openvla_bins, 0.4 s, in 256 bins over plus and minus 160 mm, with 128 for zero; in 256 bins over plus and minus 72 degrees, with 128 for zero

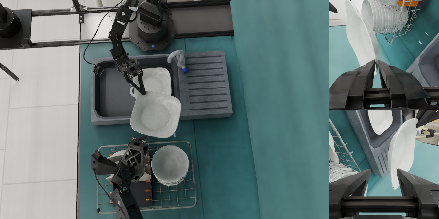R -70 112 1004, 23 -55 80, 15 -80 -59, 42. L -78 -60 1078, 43 89 16, -19 -8 98, 3. Camera 1275, 0 -29 -96

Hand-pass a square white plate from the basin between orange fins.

128 127 127 128 128 128 172 129 128 129 128 128 128 0
